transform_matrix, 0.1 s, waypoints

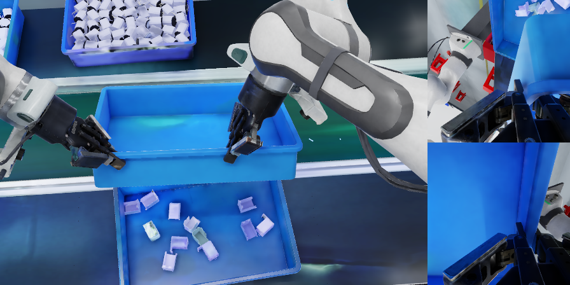R 381 -27 342, -44 43 -79, -88 -2 48, 12. L 382 185 350, -33 -68 -66, 88 4 -48, 11. Camera 51 31 1081, 44 -4 -90, -8 -100 0
right matrix: -0.188 -0.880 -0.437 0.381 -0.902 -0.021 0.430 -0.027 -0.388 0.475 -0.790 0.342; gripper: 0.012
left matrix: -0.349 0.878 -0.326 0.382 0.736 0.042 -0.676 0.185 -0.580 -0.476 -0.661 0.350; gripper: 0.011

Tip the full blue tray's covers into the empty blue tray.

right matrix: -0.145 -0.940 -0.310 0.500 -0.891 -0.012 0.455 -0.008 -0.431 0.342 -0.835 0.339; gripper: 0.000
left matrix: -0.240 0.931 -0.275 0.496 0.774 0.012 -0.634 0.204 -0.587 -0.365 -0.723 0.332; gripper: 0.000
